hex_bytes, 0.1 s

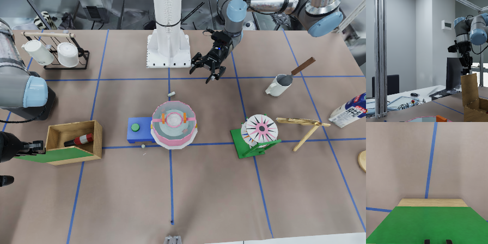R -433 562 146, -3 98 18, -99 0 -17, 23. L 89 573 465, -58 0 -81, -81 0 58, 76. Camera 823, 4 91 42, 100 -4 0

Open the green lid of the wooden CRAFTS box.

8117FF8057FF7EB800FFE80080080080080080020B
